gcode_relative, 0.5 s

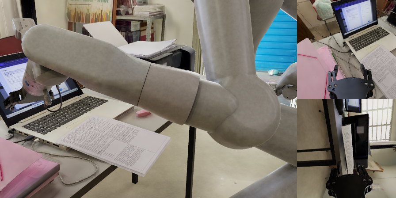R 137 -365 41, 97 21 -10, 10 0 100, 45. L 362 436 191, 76 -29 -58, -38 -93 -2, 71. Camera -229 812 443, 51 -78 -36, -84 -55 0

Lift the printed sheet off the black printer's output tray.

T1 G91 G1 X16.4 Y4.5 Z-0.3 A-0.8 B-1.2 C-0.2 S0.0
